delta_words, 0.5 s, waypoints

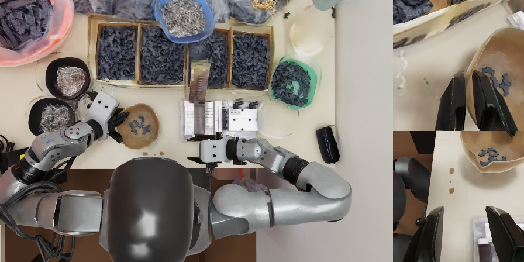R 82 766 -32, -82 57 0, 0 1 100, 39. L -89 800 61, 56 71 42, 77 -28 -57, 8. Camera 857, 12 99 2, 99 -12 0

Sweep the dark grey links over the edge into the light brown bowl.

R right 0 tipaway 0 open 1 L right 2 down 20 away 4 tipleft 1 close 8
